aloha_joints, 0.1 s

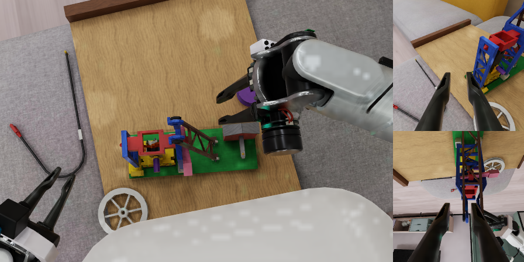R joints -87 -42 73 -5 -93 -24 -62, 291 -43 244, 6 56 -83, -99 12 1, 23. L joints -3 80 -38 -23 -58 0 -14, 253 195 174, 75 -57 -34, -60 -80 0, 18. Camera 163 17 781, 19 -4 -98, -20 -98 0
[-0.045, 1.396, -0.655, -0.405, -1.005, 0.004, -0.244, 0.47, -1.520, -0.729, 1.280, -0.085, -1.625, -0.426, -1.074, 0.62]

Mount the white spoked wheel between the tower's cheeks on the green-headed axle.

[-0.045, 1.396, -0.655, -0.405, -1.005, 0.004, -0.244, 0.47, -1.536, -0.756, 1.271, -0.094, -1.604, -0.443, -1.089, 0.66]
